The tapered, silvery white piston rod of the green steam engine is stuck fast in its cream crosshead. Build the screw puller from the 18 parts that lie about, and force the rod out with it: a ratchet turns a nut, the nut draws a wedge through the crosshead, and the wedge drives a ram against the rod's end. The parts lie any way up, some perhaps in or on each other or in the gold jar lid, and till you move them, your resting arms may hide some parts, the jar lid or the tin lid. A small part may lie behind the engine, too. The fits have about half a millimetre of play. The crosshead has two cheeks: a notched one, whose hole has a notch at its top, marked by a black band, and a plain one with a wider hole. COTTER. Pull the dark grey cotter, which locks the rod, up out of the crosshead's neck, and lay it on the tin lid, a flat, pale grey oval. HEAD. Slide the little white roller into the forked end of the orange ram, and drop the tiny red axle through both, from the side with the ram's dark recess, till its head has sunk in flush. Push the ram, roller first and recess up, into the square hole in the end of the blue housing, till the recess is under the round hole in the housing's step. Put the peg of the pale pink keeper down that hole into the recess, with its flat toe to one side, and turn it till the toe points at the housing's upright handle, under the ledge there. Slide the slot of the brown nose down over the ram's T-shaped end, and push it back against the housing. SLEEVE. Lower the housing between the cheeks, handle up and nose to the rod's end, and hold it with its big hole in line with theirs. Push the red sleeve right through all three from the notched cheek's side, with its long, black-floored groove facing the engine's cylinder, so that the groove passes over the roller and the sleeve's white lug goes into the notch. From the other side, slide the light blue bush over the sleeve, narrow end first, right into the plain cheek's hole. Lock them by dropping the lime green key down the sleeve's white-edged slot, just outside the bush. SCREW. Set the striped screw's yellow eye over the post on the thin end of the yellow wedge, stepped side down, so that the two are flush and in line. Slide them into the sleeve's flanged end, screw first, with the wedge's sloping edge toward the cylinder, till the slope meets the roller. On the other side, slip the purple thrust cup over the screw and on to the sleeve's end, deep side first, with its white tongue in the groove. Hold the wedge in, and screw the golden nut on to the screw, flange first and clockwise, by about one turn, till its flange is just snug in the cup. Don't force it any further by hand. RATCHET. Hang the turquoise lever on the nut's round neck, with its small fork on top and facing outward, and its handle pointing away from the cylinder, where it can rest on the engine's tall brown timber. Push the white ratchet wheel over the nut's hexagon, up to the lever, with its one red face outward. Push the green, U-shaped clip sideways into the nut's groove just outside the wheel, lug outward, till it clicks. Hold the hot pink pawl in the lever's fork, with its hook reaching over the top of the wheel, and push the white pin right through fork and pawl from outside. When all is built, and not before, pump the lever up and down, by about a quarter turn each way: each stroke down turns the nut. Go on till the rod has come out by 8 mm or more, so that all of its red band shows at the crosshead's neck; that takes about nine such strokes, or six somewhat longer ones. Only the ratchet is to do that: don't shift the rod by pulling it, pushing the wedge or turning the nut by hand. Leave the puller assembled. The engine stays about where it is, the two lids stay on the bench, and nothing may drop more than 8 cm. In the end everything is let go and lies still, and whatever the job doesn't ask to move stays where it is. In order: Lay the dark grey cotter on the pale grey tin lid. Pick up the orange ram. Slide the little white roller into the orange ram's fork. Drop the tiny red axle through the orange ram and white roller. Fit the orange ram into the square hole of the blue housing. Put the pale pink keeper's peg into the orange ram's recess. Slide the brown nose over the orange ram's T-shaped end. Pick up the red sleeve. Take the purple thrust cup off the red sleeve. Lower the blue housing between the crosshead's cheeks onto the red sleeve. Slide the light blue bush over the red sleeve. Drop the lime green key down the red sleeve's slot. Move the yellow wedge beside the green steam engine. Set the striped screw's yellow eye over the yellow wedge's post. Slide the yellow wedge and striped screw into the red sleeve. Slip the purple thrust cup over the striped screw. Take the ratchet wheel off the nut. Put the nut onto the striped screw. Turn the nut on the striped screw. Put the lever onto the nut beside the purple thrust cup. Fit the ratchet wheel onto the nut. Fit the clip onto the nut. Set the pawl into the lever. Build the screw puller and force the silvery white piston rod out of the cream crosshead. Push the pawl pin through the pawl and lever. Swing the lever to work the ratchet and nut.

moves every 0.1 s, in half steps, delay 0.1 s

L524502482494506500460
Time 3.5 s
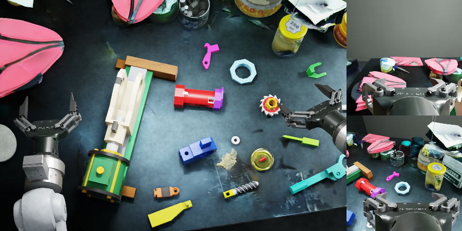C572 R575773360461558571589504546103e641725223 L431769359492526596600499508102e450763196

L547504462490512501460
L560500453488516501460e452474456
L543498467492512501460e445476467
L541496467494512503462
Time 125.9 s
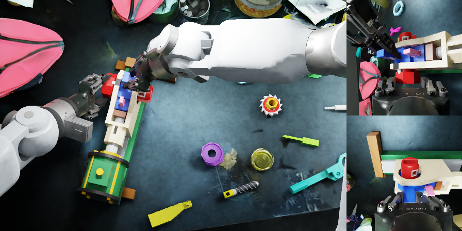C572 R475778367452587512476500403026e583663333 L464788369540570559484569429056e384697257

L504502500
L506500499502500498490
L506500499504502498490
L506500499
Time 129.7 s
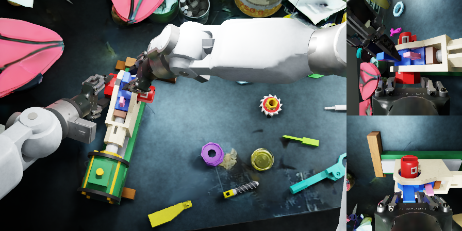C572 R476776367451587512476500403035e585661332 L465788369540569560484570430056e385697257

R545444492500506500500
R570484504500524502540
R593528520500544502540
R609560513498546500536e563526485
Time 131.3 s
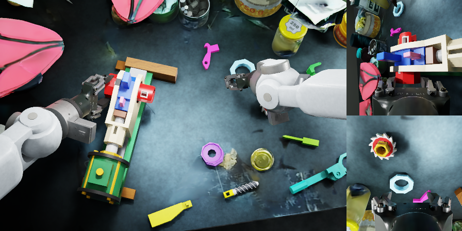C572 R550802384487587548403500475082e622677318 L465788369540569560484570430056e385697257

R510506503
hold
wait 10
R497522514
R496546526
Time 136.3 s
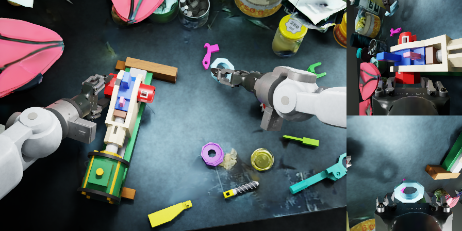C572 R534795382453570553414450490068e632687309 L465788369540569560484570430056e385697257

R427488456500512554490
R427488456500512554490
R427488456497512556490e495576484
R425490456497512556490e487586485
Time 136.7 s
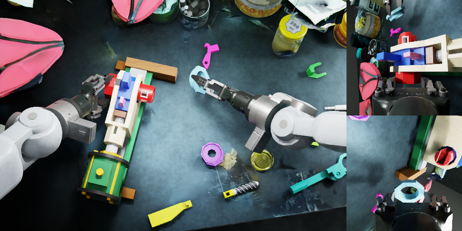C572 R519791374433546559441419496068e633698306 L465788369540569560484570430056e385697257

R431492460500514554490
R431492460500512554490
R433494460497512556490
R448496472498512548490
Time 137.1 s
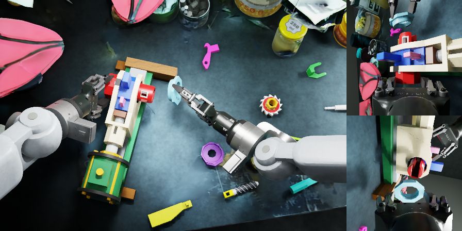C572 R504786366426516565478402500068e628715303 L465788369540569560484570430056e385697257

R460500477499510538490e463588467
R481502490500506520490e480552474
R496506498500502506490
R501500506
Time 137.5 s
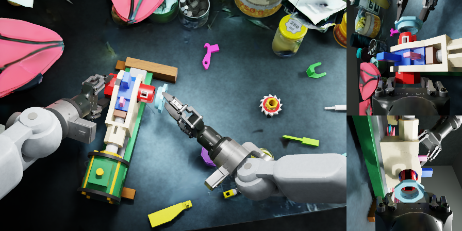C572 R497786362427501568500400501068e622729299 L465788369540569560484570430056e385697257

R500498504
R500498502
R500496502
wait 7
R494500501
R490502503
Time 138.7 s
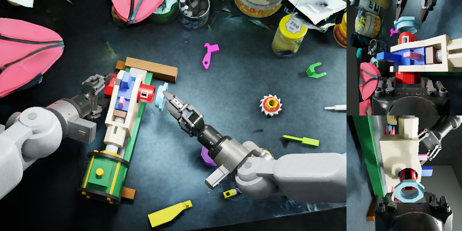C572 R497786363427500569500400501068e622729299 L465788369540569560484570430056e385697257

R492502503
R494502503
R492502503
R490502503e495514492
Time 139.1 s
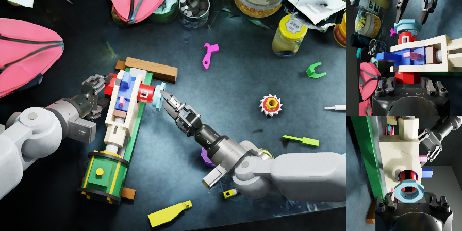C572 R495786363427500568501400501068e621730299 L465788369540569560484570430056e385697257

R492502505e497514490
R492502501
R490500501
R494500500
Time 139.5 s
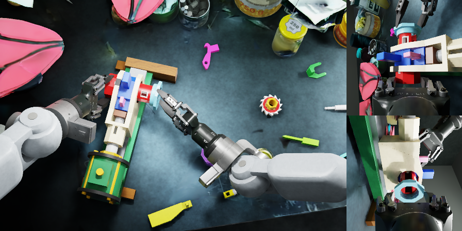C572 R494786364427501569500400501068e620732298 L465788369540569560484570430056e385697257

hold
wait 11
R490500503
R482500504
R475500506
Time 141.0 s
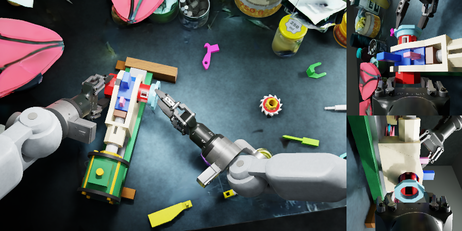C572 R492786364427500569500400501068e619733299 L465788369540569560484570430056e385697257

R475500506
R477500506e484518495
R482500504e489518493
R490500503
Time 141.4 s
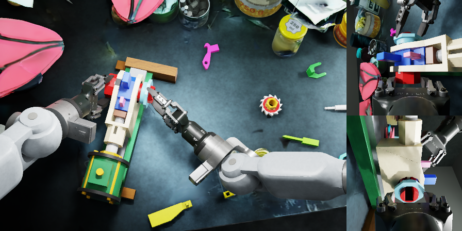C572 R487786365427500569500400501068e616735299 L465788369540569560484570430056e385697257

R492500501
R492500501
R490500503
R488500503
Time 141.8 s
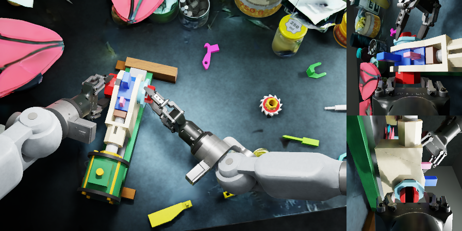C572 R486786365427500569500400501068e615736299 L465788369540569560484570430056e385697257

R488500503e491514491
R486500503e491516489
R492500501
hold
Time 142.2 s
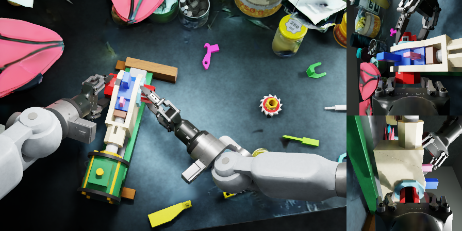C572 R484786366427500569500400501068e614738298 L465788369540569560484570430056e385697257

hold
hold
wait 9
R498500500500500500514
R498500500500500500511
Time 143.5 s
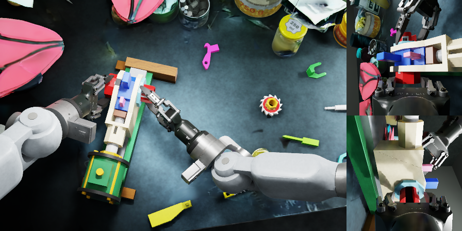C572 R484786366427500569500400501068e614738298 L465788369540569560484570430056e385697257

R498500500500500500509
hold
hold
hold
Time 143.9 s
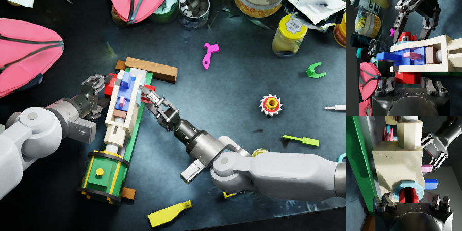C572 R483786366427500569501400500077e614738297 L465788369540569560484570430056e385697257

hold
R517502483
R535502469
R552488458494504500460
R557468461490506499460
R557424489476512496464
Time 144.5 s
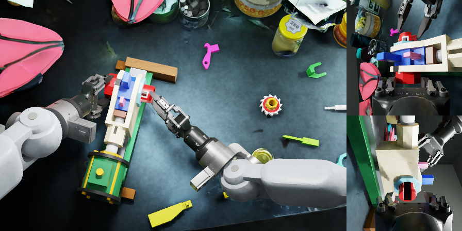C572 R493783360429503571499400503047e623733294 L465788369540569560484570430056e385697257

R555392519466518493483e574434478
R560366529462522497493e570430476
R576384522454526498500
R587412511452524500500
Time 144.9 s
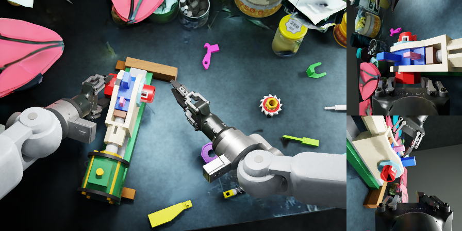C572 R506769364441528576496405531031e635722290 L465788369540569560484570430056e385697257

R590426509454522502500
R604462505450522502500
R612478503450522504500
R622496500451520506500
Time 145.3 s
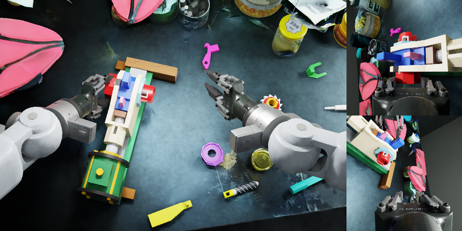C572 R526761364452556567504425566031e646707282 L465788369540569560484570430056e385697257

R627508499451518508500
R635532493453516510500
R635542491457514514500
R636560483461512515500
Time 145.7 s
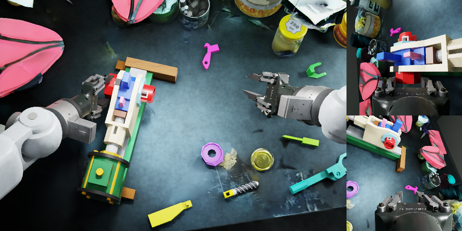C572 R549765361451573548517454587031e654690271 L465788369540569560484570430056e385697257

R634568481465510515500
R627582468467508515500
R625586466471506514500
R616590459477502514500
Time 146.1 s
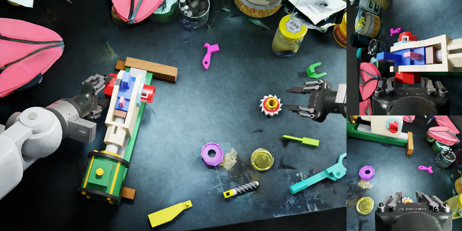C572 R572778355443576531524480595031e656679264 L465788369540569560484570430056e385697257

R608592459481500514500
R592590457483500511500
R575582462487500509500
R555570464491498509500
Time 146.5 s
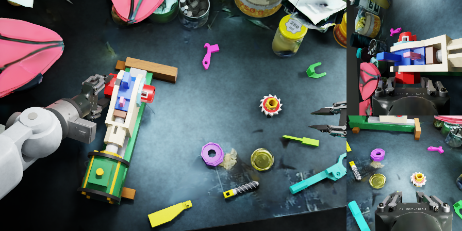C572 R590794347435573521524494597031e656680265 L465788369540569560484570430056e385697257

R547564466492498505500
R537556467494498505500
R531550470496498506500
R520532480
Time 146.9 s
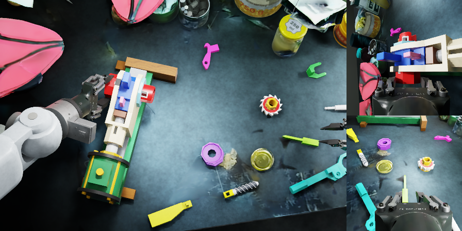C572 R598805340431570516522499598031e655686267 L465788369540569560484570430056e385697257

R509512493
hold
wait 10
R482518504
R461536507
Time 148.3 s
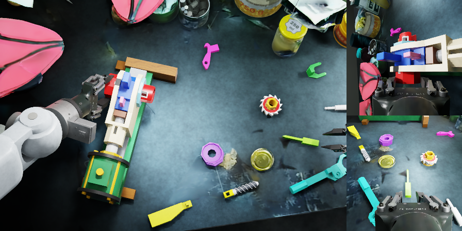C572 R600809339430570515522500598031e655688268 L465788369540569560484570430056e385697257

R457536506
R469528505
R481520508
R483518509
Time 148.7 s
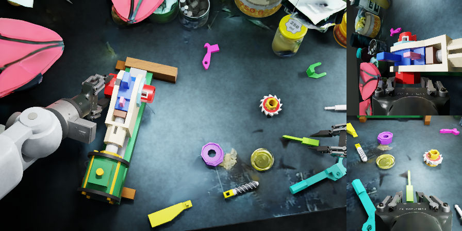C572 R593815339430570515522501598031e654694270 L465788369540569560484570430056e385697257

R489510507
R496502504
R500500502500502498470
R500500502500502498470
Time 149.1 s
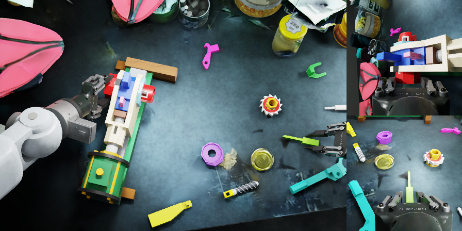C572 R591817340430570515522501598026e653695271 L465788369540569560484570430056e385697257

R500500500500500500480
R502500502500500500486
R500500502500500500486
R498500502500500500486
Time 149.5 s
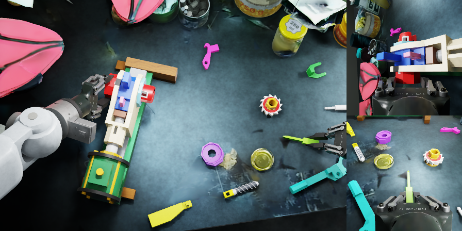C572 R592817340430570516522501597016e654694270 L465788369540569560484570430056e385697257

R500472500
R500446500
R502428504
R498426506
R496454504
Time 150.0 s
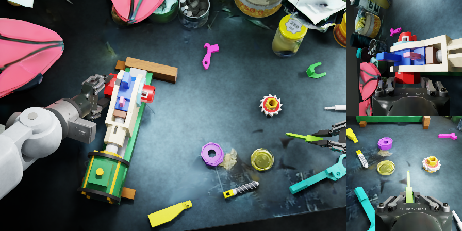C572 R592807340431570515523501597016e655689268 L465788369540569560484570430056e385697257

R496482504
R496496502
R500496502
R500496502
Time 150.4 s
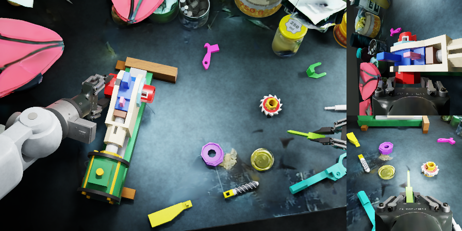C572 R592803340430570515522501597016e655685267 L465788369540569560484570430056e385697257

R498496502
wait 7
R480492504516484495490
R459484509533468493490
R439474513539460493490
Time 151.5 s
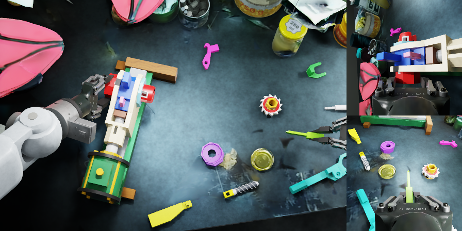C572 R588802341431571516511489599016e655685267 L465788369540569560484570430056e385697257

R435474513539460493490
R427470514539460493490
R427470514539460493490
R423468514539460495490
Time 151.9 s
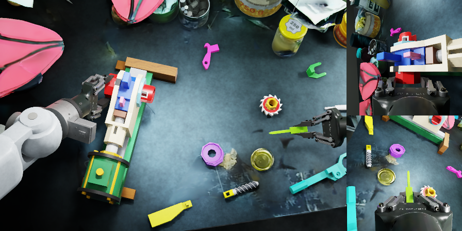C572 R576797344432571516481462591016e655686268 L465788369540569560484570430056e385697257

R423468514539462495490
R421468513539460493490
R419466513539460493490
R416464515539460495490
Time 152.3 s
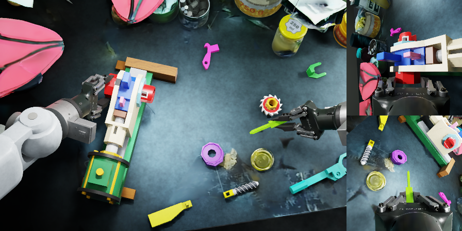C572 R564792347432571516458444571016e654689270 L465788369540569560484570430056e385697257

R419466513539460495490
R419466513539460493490
R417466513539460493490
R415464513539460495490
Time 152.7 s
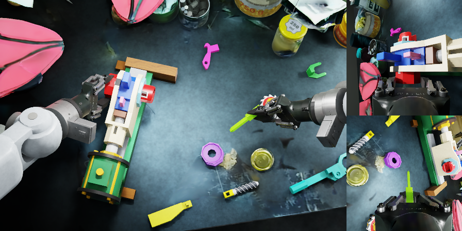C572 R548786350432571516438432538016e652695274 L465788369540569560484570430056e385697257

R417466513537460495490
R419466513537460493490
R418466515539460493490
R419466513539460493490
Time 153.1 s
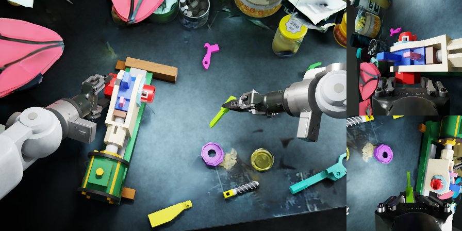C572 R533780353432571516428431499016e648703281 L465788369540569560484570430056e385697257

R419466513539460493490
R419466513539460495490
R421468511537460495490
R423472510537460493490
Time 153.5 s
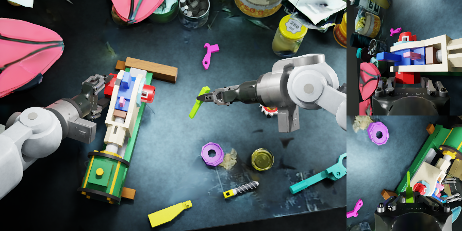C572 R517773356431570517430441459016e642709290 L465788369540569560484570430056e385697257

R425472512539460491490e461498559
R427474510537460491490e461484563
R431474512537460491490
R433478510537462491490
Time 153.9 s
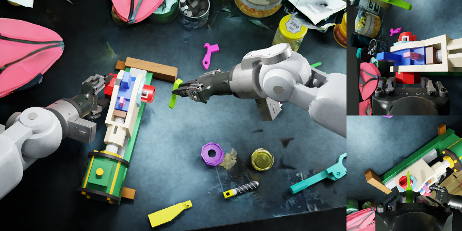C572 R503767359430570517444462427016e634710301 L465788369540569560484570430056e385697257

R433478508537462491490
R441482505533464493490e463452555
R451484508531468493490e470440552
R469492511529472490490
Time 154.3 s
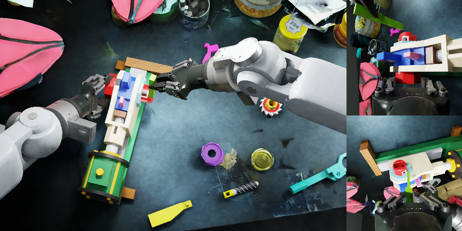C572 R490762361430569516465486408016e626706310 L465788369540569560484570430056e385697257

R469492505523476494490
R484498503512488497490
R494502500e493480509
R500506498e498484506
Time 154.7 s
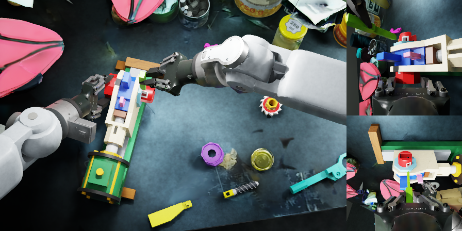C572 R485761362430569517476499403016e622700315 L465788369540569560484570430056e385697257

R502504498
R502504498
R502504498
R500504498
R500504498
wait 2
